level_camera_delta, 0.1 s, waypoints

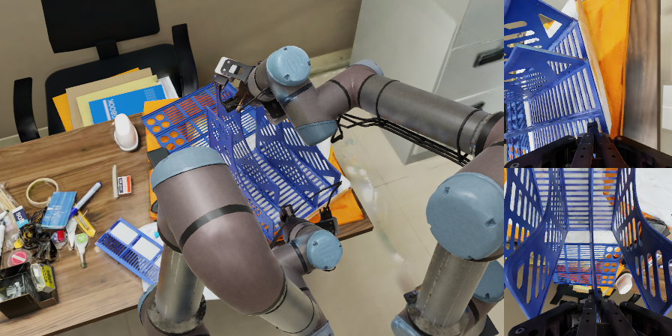R -34 988 897, -36 82 45, -78 -1 -62, 4. L 87 1249 711, -22 74 63, 25 67 -70, 0. Camera 1291, 0 81 58, 100 0 0

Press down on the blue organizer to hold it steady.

R535500455501499500496 L500500500500500500499
